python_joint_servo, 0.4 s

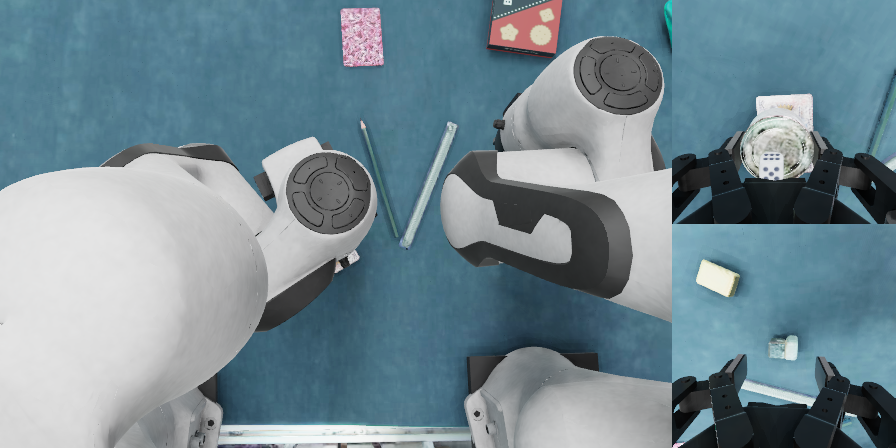R joints -7 -10 19 -173 10 164 57, 301 -206 73, 1 -1 -100, -98 18 -1, 62. L joints -26 2 -18 -170 7 171 -121, 218 26 36, 0 1 -100, 42 -91 -1, 56. Camera 122 37 869, 14 -4 -99, -3 -100 4
right.servo_j([-0.127, -0.173, 0.339, -3.023, 0.180, 2.860, 0.998])
right.gripper.move(0.062)
left.servo_j([-0.462, 0.032, -0.314, -2.971, 0.122, 2.991, -2.115])
left.gripper.move(0.056)

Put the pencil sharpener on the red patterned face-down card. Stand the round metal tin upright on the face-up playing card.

right.servo_j([-0.128, -0.166, 0.339, -3.019, 0.179, 2.859, 0.998])
left.servo_j([-0.443, 0.075, -0.325, -2.947, 0.145, 3.021, -2.145])
left.gripper.move(0.016)
